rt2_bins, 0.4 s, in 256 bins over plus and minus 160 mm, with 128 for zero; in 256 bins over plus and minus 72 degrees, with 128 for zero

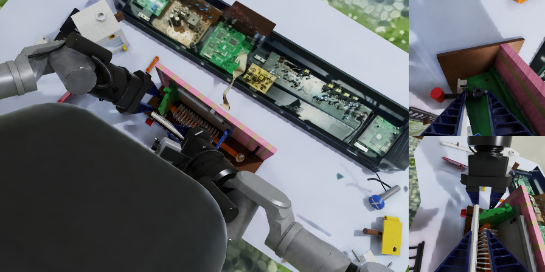R 242 84 157, 21 81 -55, 93 1 36, 24. L 295 181 62, 26 -44 -86, 95 -4 32, 34. Camera 145 -71 989, 15 10 -98, 54 -84 0

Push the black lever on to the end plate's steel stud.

0 128 128 128 128 128 128 195 128 128 127 129 128 125 255
